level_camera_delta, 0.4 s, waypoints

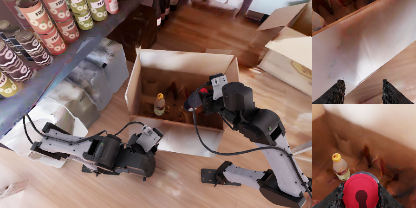R 192 554 348, -31 54 78, 93 1 37, 31. L -4 649 186, 51 68 52, 71 1 -71, 39. Camera 975, 1 88 48, 100 -1 0

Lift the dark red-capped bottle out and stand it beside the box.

R479397390520444514469 L500500500500500500501
